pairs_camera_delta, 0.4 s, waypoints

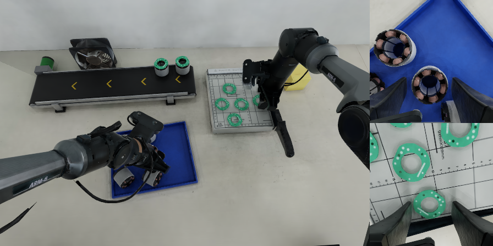R 235 -77 687, -4 46 89, 16 -88 46, 52. L -97 86 620, 17 20 97, 85 47 -25, 60. Camera 589, 0 -46 -89

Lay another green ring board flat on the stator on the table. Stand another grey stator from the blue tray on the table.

R: position x=-1 y=+4 z=+4 rotation rx=-1.0 ry=+0.0 rz=-1.0 grip=+1 | L: position x=+2 y=-2 z=+4 rotation rx=-0.1 ry=+0.2 rz=-0.2 grip=+1
